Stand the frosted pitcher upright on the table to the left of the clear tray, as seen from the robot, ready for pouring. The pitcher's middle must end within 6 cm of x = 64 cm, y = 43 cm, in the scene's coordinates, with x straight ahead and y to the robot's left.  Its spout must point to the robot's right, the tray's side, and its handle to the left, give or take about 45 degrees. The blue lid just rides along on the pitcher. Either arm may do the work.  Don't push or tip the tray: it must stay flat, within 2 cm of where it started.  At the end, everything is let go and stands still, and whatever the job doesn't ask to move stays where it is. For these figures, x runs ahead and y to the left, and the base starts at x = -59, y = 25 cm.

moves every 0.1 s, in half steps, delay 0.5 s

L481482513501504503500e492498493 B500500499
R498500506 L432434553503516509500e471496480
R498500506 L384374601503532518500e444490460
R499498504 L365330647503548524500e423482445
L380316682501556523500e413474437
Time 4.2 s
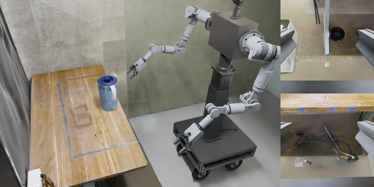C534 R470798750431568475467501594075e600750798 L557814539432570477468499595076e689752578 E500539

L416322695498560518500e411466439
L456348688495558515500e420462444
L491392649494546511500e441468457
L505440594496530505500e466480476
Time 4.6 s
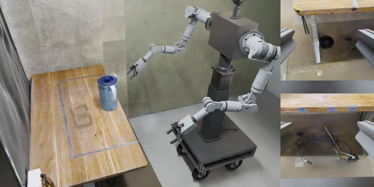C534 R470798749431568475467501594075e600750798 L536790559421562495491496599076e679750571 E500539

L503476537499512502500e487492494
L501494511
L503498505
L503498505
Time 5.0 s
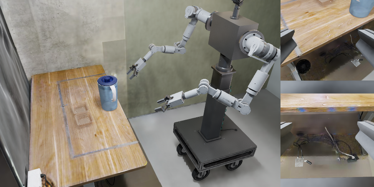C534 R470798750431568475467501594075e600750798 L525758597420554527532500595076e663744560 E500539

L500500506
L500500506
L501498504
hold
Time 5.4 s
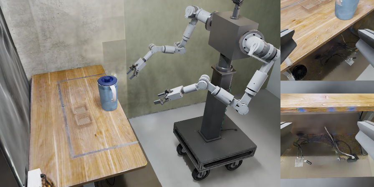C534 R470798750431568475467501594075e601750798 L525755601421553530537502593076e659742557 E500539

hold
B503504494
B506508489
B509512485
B512514482
B513515481
B513516480
B513516479
B513516479
B513516479
B513516479
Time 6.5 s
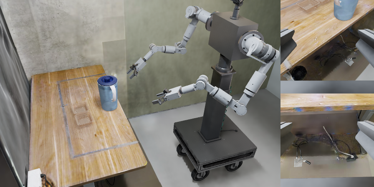C534 R471798752430568477470501595075e602750797 L521755602422553533539501592076e655742555 E500539

B513516479
B513516479
B513516479
B513516479
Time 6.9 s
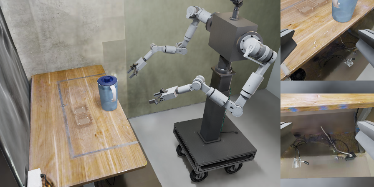C534 R471798756430568480473501596075e604750796 L515755604423553536543501590076e647742552 E500539

B513516479
B513516479
B513516479
B513516480
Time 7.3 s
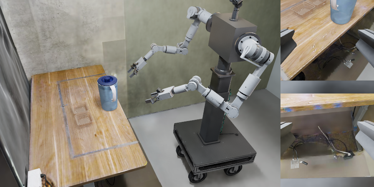C534 R471798759429568483477501597075e606750794 L510755605425553538546501589076e640742548 E500539

B513516479
B513516479
B513516479
B513516479
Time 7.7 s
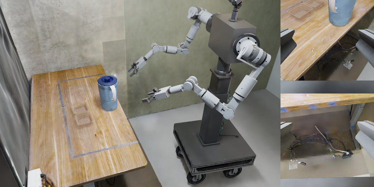C534 R472798762428568485481501598075e607750792 L505755607426553541550501587076e632742546 E500539

B513516479
B513516479
B513516479
B513516479
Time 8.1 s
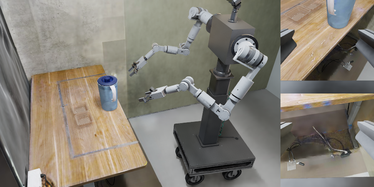C534 R472798765428568488484501599075e609750790 L499755609428553544553501585076e625742543 E500539

B513516480
B513516480
B513516480
B513516479
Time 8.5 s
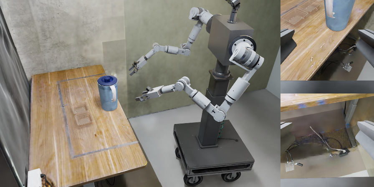C534 R473798769427568491488501599075e610750788 L494755612429553547556501583076e617742541 E500539

B513516479
B513517479
B513517479
B513517479
